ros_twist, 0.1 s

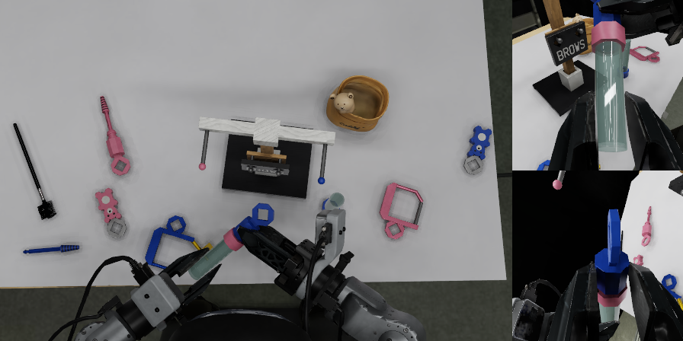R 190 8 173, 60 79 -11, 29 -34 -89, 22. L 153 63 138, 61 -76 -22, -78 -62 -5, 21. Camera 109 0 1028, 18 0 -98, -1 -100 0

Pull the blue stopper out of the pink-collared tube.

right_twist: {linear: {x: 0.033, y: -0.042, z: 0.006}, angular: {x: -0.08, y: 0.02, z: -0.10}}
right_gripper: {position: 0.000}
left_twist: {linear: {x: -0.017, y: 0.026, z: -0.022}, angular: {x: 0.05, y: 0.05, z: 0.02}}
left_gripper: {position: 0.000}
